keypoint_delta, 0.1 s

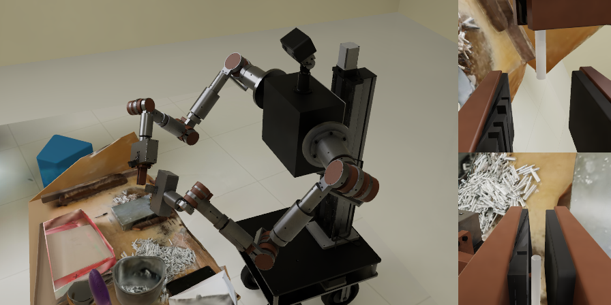R -317 1141 1484, -6 71 -70, -54 57 62, 5. L -275 1158 1479, -49 32 81, 24 -85 48, 21. Base. Camera 1295, 0 56 83, 100 0 0

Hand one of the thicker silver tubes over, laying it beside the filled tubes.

R501500501499506506504500500 L509492491502491506497514492 B500500500
